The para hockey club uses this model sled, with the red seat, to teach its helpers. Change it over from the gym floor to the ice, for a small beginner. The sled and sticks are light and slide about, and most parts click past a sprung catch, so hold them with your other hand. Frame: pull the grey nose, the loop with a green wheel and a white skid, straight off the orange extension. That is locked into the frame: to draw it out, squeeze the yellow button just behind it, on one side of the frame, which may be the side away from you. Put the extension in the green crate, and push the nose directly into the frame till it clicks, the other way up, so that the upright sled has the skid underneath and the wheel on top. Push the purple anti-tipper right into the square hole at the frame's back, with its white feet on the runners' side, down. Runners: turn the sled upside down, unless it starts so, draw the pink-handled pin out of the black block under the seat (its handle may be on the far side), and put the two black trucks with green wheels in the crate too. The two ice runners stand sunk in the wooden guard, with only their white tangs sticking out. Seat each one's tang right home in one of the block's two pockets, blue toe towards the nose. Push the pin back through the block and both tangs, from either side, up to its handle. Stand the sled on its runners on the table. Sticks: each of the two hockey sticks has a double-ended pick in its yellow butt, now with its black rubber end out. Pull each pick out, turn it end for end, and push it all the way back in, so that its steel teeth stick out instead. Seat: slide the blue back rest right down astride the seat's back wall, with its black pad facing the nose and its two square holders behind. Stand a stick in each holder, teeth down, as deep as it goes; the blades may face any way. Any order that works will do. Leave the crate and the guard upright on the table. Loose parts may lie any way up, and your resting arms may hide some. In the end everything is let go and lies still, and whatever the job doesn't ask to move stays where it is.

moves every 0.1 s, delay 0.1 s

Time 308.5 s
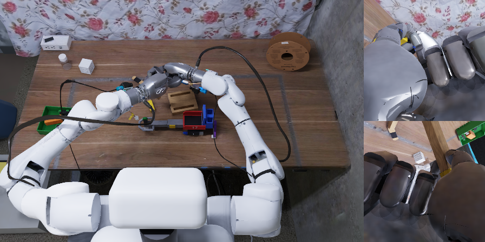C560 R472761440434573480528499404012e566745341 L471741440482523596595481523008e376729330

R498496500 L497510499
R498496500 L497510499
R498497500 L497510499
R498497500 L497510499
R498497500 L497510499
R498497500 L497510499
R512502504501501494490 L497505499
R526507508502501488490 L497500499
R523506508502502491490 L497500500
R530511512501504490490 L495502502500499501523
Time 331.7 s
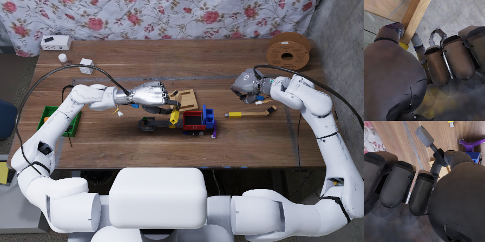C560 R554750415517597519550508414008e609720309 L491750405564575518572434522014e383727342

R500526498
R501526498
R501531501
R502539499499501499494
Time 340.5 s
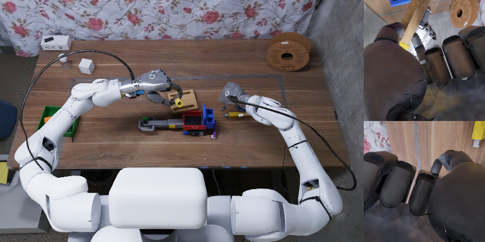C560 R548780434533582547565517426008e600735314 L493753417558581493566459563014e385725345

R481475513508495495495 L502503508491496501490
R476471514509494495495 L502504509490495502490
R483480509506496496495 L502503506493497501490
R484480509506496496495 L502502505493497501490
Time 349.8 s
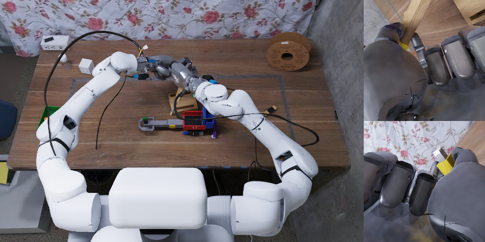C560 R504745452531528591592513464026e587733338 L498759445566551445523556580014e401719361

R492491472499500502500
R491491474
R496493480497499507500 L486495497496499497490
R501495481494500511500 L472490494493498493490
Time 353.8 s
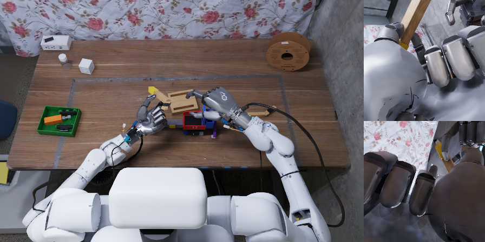C560 R505743405426561529520561423048e592747293 L478742413524406522592530525014e392754303

L534509490492499490490
L530508491493499492490
L523506493494499494490
L518505494495499495490
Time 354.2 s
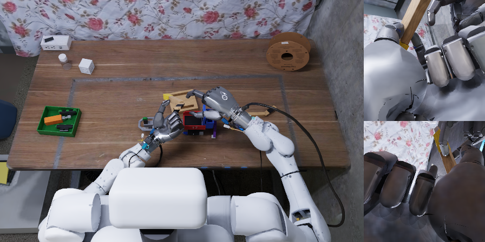C560 R506743405426561529520561423048e592747293 L490745410513406531595521524014e402759299

L516504495496499495490
L513504496497499496490
L511504497497499498490
L509504497498499498490
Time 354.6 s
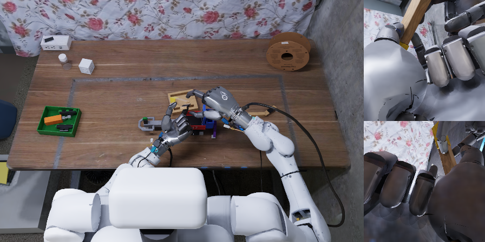C560 R506743405426561529520561423048e592747293 L495746409508407536595518525014e407761297

L508502497498500498490
L508503497498500498490
L507503498498500498490
L506503498
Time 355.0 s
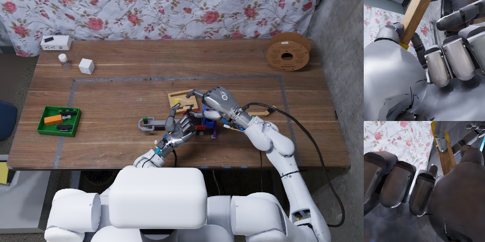C560 R506743405426561529520561423048e592747293 L498746409505408538596515525014e410762296

L503502499
hold
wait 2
R494504503501501500500
R490506506502502501500
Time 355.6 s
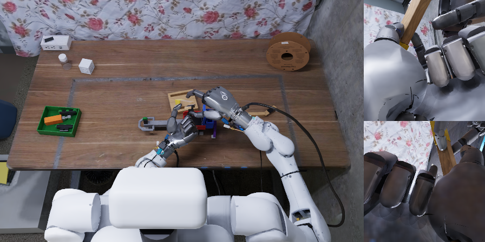C560 R505743406426561530520562424048e591748293 L499747408505408538596515525014e411762296

R487507505
R492505503
R494504503501501501493
R494504504501501501493
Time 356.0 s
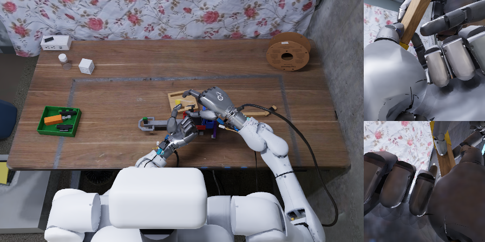C560 R502744407426559532517563425047e589750294 L499747408505408538596515525014e411762296

R493505503500501501500
R493504503
R493505503501501500500
R494504502
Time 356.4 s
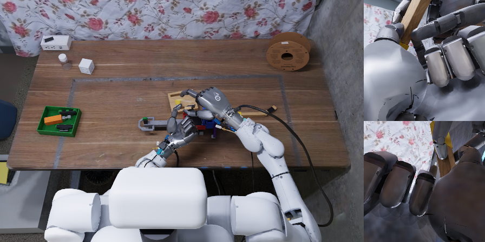C560 R499746409426558534516564425044e587751294 L499747408505408538596515525014e411762296

R496503501500501501460
R498501500500500501460
R500501501500500500485
R500500500500500500485
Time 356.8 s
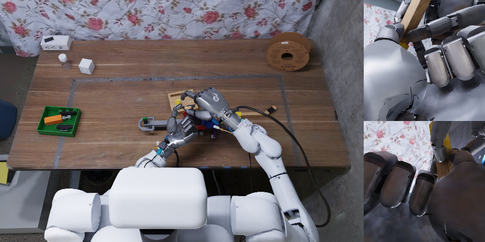C560 R499747409426558534515564425017e586752294 L498747408505408538596515525014e411762296

R500500500500500500485
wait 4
L500500499500500500526
L500500499500500500526
L500500500500500500517
hold
hold
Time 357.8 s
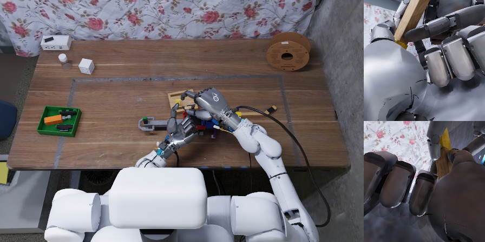C560 R499747409426558534515564425017e586752294 L499747408505408538596515524035e411762296

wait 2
L499513495
L498527489
L499531488
L501518493
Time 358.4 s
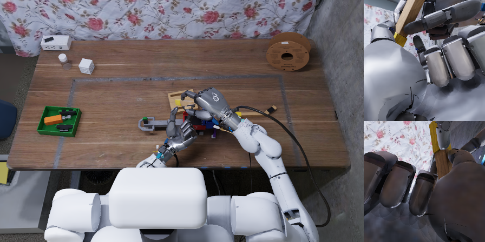C560 R499747409426558534515564425017e586752294 L498754405505407538596515525035e411762295

L501506498
R514500503496501499490
R529499506493503497490
R526498506495503497490
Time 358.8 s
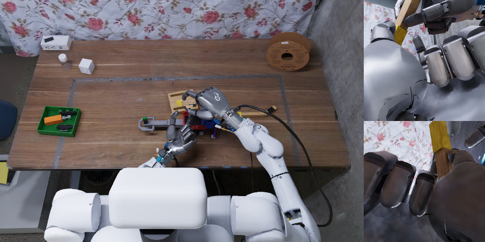C560 R504747410427561532515560421017e588750294 L498755405505408538596515525035e410762295

R526498505495503498490 L495498499504500504500
R531500505492503497490 L489496499508500508500
R536498508491504497490 L485495502509499509500
R535498508491504497490 L484491504509499509500
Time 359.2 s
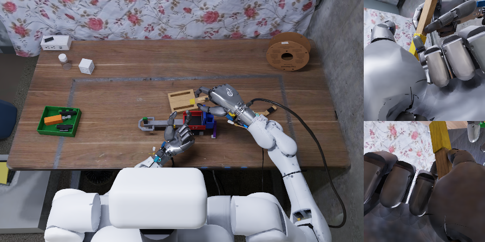C560 R516746412431566528514551415017e594745293 L495755404513406530594521526035e407761296

R536500508491504496490 L484487504510499510500
R534500507491503496490 L484487504510499509500
R530503509489504496490 L482485505511499510500
R527507512486506495490 L481483505513499513500
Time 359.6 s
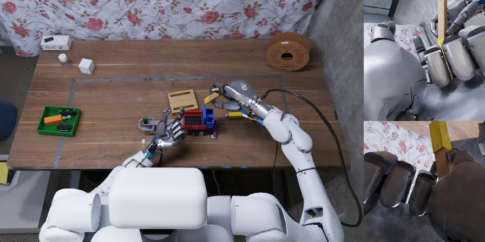C560 R528747415436573521512537408017e599739294 L490750404526405517590530530035e399758299

R514510513485506494490 L478480506515499514500
R501511512485506494490 L478480506515499514500
R490515510485505495490 L478481506514499514500
R486517510485505495490 L478480505514500514500
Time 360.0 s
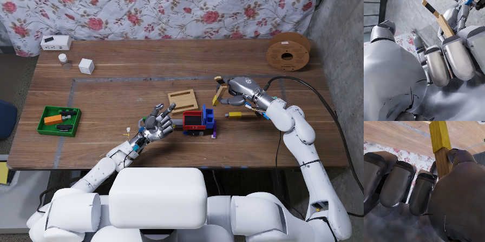C560 R532752421444582509505515401017e602735298 L482744406545411499583541538035e390752302

R487523507488503496490 L478480505515500514500
R489527504492501497490 L478480505515499514500
R495520502496501498490 L479481506514499514500
R498507501 L479481505514500514500
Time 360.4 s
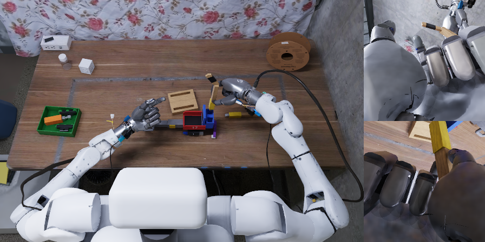C560 R528761423448585501502502400017e602735304 L474737407562424483573549547035e381744306

L479482505514500514500
L479484505514500514500
L479486505514500515500
L479487505514500515500
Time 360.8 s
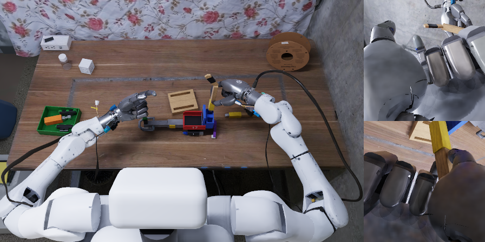C560 R528761423448585501502502400017e602735304 L466732408576443469563554556035e373735309

L479488505514500515500
L479489505514500515500
L479491506513500515500
L479493506513500515500
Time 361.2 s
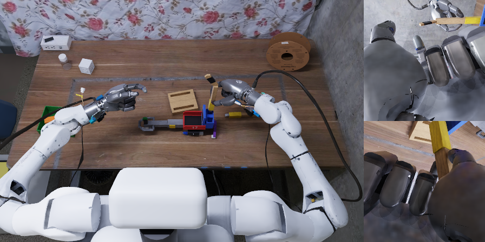C560 R528761423448585501501502400017e602735304 L459729409585468460552555566035e367726311

L479495505512500515500
L479495505512500515500
L479497505512500516500e494487500
L479498505512500516500e496490499
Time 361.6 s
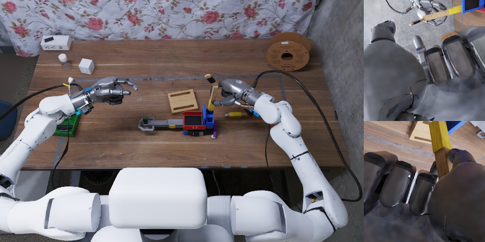C560 R528761423448585501501502400017e602735304 L451729411589496455540553575035e364718312

L479499506511500515506
L480501505511500516506
L480503504511500516505
L481503504511501516500e499497497
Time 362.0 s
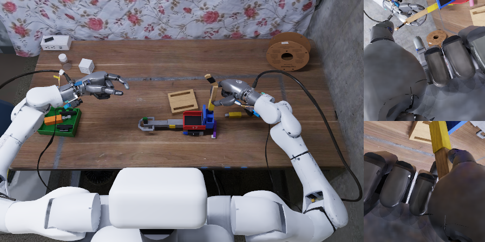C560 R528761423448585501501502400017e602735304 L443730412587523456529549583040e362713311

L481508504510501516500e501504497
L482504505510500514500
L481507504510500516505
L481511503510500517505e499499495
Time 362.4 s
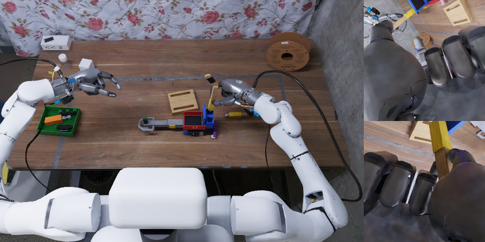C560 R528761423448585501501502400017e602735304 L435735414577550461518542589043e361711310

L483512502509501517500e501506494
L485510502509501515500
L484511502510501515500
L484514501509501516500e500505493
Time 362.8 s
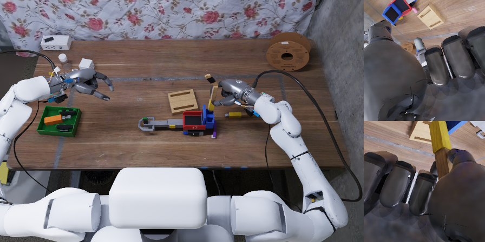C560 R528761423448585501501502400017e602735304 L427741415562572469509533594045e361711308

L484515501508500517506e502511493
L487511502509500515506
L486511502509501516505
L485514501509501516500e502509492
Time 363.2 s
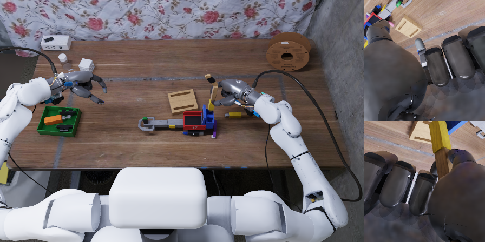C560 R528761423448585501501502400017e602735304 L420748417541589479502522597051e361713305

L485515500509501516500e503515491
L489513500508501514500
L494507499505501509500
L495507499504501507505
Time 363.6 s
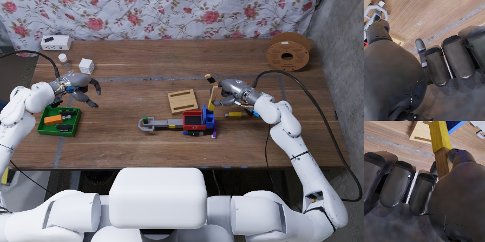C560 R528761423448585501501502400017e602735304 L414753417521597489499512599052e362715301

L491508501505501509505e503511496
L493508499504501509500e504513496
L498504500503501506500
L498503501503501505500
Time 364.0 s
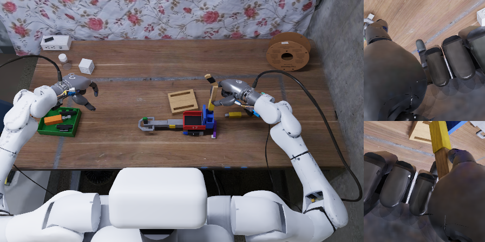C560 R528761423448585501501502400017e602735304 L410757418509599494499506600056e362718299

L496504500503500504500
L496505499503500505500
L496505500503500505500
L497505500502501504500e503508497
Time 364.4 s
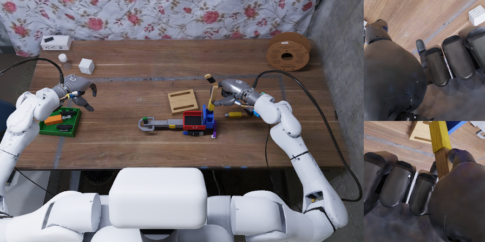C560 R528761423448585501501502400017e602735304 L408759418501600499499501600056e362718298

L499502499e503508499
L502499500
L501498501
hold
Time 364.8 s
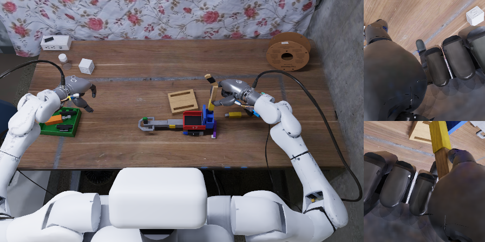C560 R528761423448585501501502400017e602735304 L407759418500600499499501600056e363720298

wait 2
R500503500
R499506500
R499508500
R500509500
R500509501499500500490
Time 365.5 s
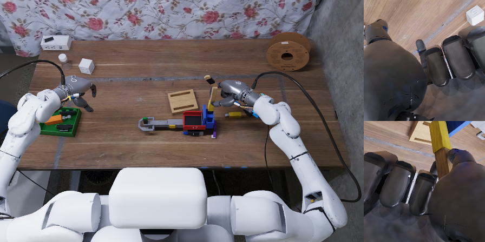C560 R528764423448585501501502400017e601736304 L407759418500600500499500600056e363720298

R500508501
R500505501
R500505501
R500506501
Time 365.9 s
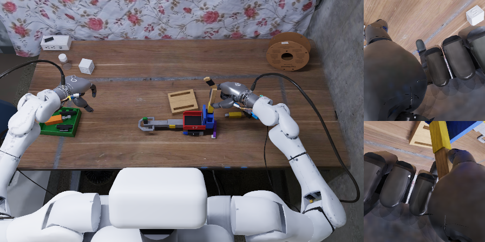C560 R528767423448585500501501400017e601737304 L407759418500600500499500600056e363720298

R500504500
R500504500
R500506500
R500508500
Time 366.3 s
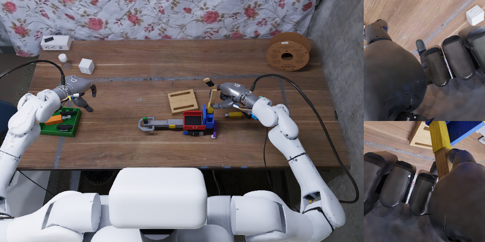C560 R527768423448585501501502400017e600737304 L407759418500600500499500600056e363720298

R500509500
R500509499
R500507499
R500507500
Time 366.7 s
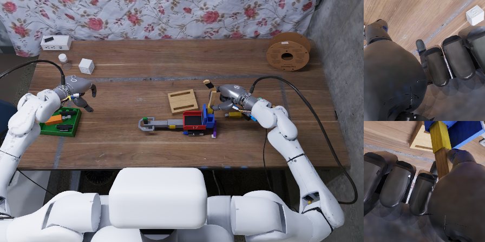C560 R527771423448585501501502400017e600738304 L407759418500600500499500600056e363720298

R500507500
R500507500
R500507500
R500506500
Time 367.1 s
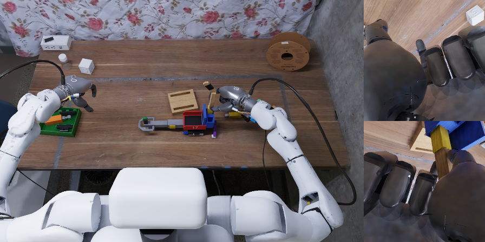C560 R527774423448585501501501400017e599738303 L407759418500600500499500600056e363720298

R500506499
R500507500
R499506500
R500505499
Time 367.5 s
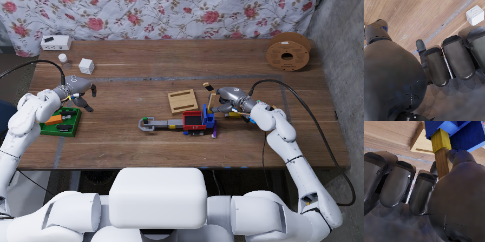C560 R527775424447585501501502400017e599739303 L407759418500600500499500600056e363720298

R500505498
R500505498
R500505498
R500505498
R500505498
R500505498
R500505498
R500505498498500499524
R500505498498500499524
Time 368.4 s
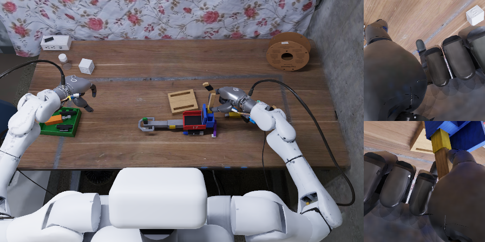C560 R527775424448585501501502400019e599739304 L407759418500600500499500600056e363720298

R500504498499500499516
hold
hold
hold
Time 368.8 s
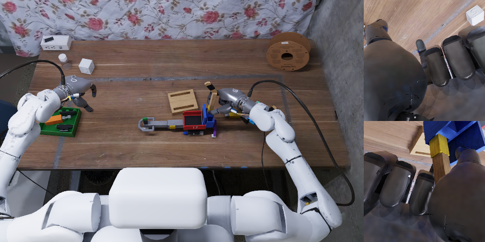C560 R527777423448586500501501400036e599739303 L407759418500600500499500600056e363720298

hold
R511487501
R521475501
R531478505501500497500
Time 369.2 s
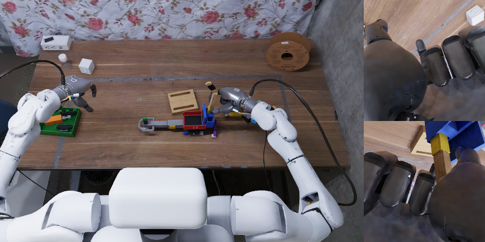C560 R531772423448586500501500400036e601737304 L407759418500600500499500600056e363720298

R535490507501500495500
R532497508500500495500
R531503509500500495500
R532508509501500494500
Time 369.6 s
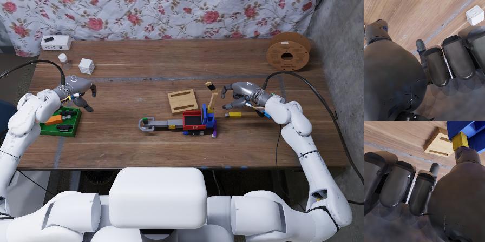C560 R544770426454589500502501400036e604732305 L407759418500600500499500600056e363720298

R534513509500501494500
R530519508500501494505
R527524507500500494505
R525526506500500495500
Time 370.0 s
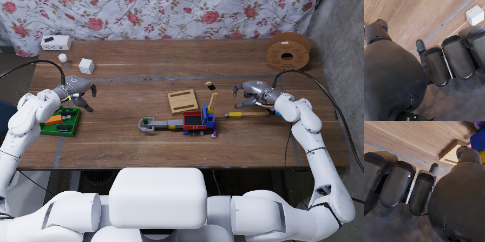C560 R556777430463593501501502400039e605730307 L407759418500600500499500600056e363720298

R523528506500500496505
R521530505500500496500
R519532505499500497500
R518531505499500497500
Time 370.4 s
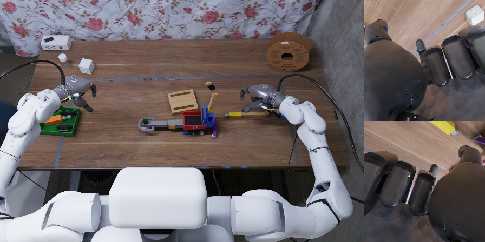C560 R566788432468595502501502400043e603731310 L407759418500600500499500600056e363720298

R516529505500500497500
R513525504500500497500
R510521502
R505510501
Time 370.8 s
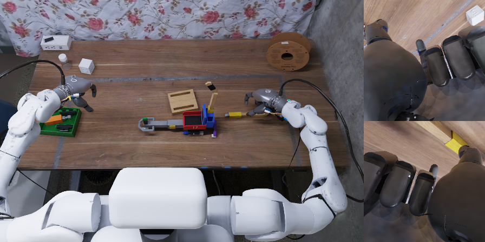C560 R572798434472596502501502400043e602732314 L407759418500600500499500600056e363720298

R504509501500500499507
R504510502500500499507
R504512501
R503509501500500499500
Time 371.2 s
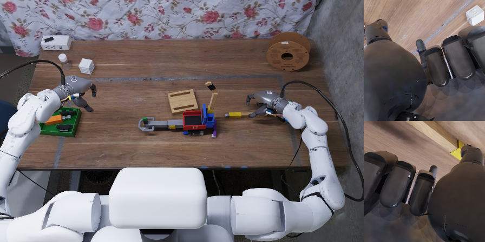C560 R575802434473596502501502400049e601733316 L407759418500600500499500600056e363720298

R502507501
R502507501
R502508500
R502507500500500499500
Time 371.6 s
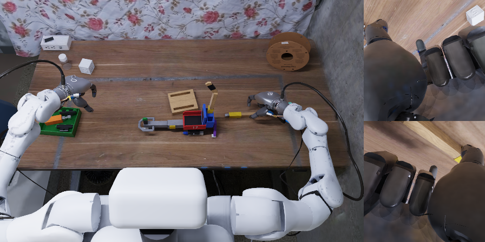C560 R576804435475597502501503400049e600733317 L407759418500600500499500600056e363720298

R501505500
R499503500
R498502500
R498501500
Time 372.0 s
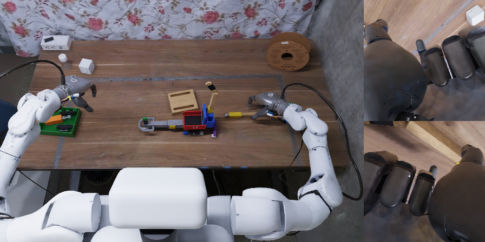C560 R577805435476597502501503400049e600733317 L407759418500600500499500600056e363720298

R498501500
R498501500
hold
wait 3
R498507500500500500487
